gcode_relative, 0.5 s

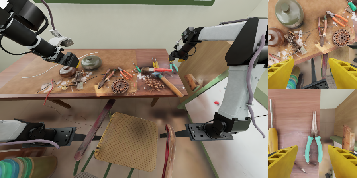R 533 -380 64, 35 2 -94, 2 -100 -1, 71. L 312 315 206, 33 -15 -93, -33 -94 3, 84. Camera -22 -3 459, 56 -3 -83, -3 -100 1

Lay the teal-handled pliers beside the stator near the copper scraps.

T1 G91 G1 X0.2 Y-1.3 Z-10.5 A0.0 B-0.4 C-0.1 S74.6
T2 G91 G1 X0.0 Y0.0 Z0.0 A0.0 B0.0 C0.0 S85.0
